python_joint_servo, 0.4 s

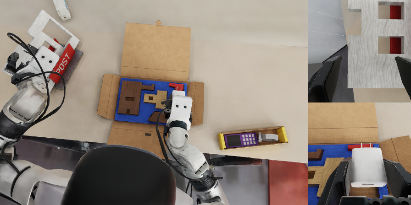R joints -12 -15 29 -35 39 47 -54, 300 -55 48, 88 8 -47, 9 -100 0, 40. L joints -25 77 -6 -27 -45 87 21, 294 381 133, 63 59 -51, -12 -58 -81, 66. Camera 83 -21 684, 29 6 -96, 19 -98 0
right.servo_j([-0.208, -0.256, 0.509, -0.610, 0.687, 0.825, -0.940])
right.gripper.move(0.040)
left.servo_j([-0.437, 1.338, -0.104, -0.476, -0.782, 1.514, 0.361])
left.gripper.move(0.066)

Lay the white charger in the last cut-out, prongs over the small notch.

right.servo_j([-0.182, -0.265, 0.544, -0.588, 0.659, 0.780, -0.916])
right.gripper.move(0.029)
left.gripper.move(0.067)
